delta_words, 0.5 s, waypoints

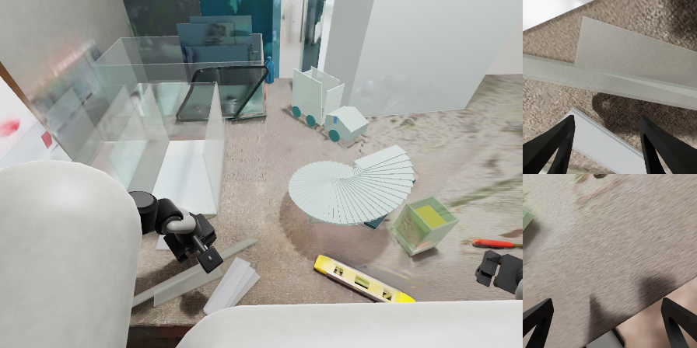R 495 552 211, 22 91 35, 85 0 -53, 89. L -175 609 319, 2 100 1, -75 2 -66, 54. Base. Camera 650, -1 71 70, 100 2 0

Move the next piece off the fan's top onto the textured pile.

R right 0 L right 34 down 1 near 38 cw 33 open 2 B500500500
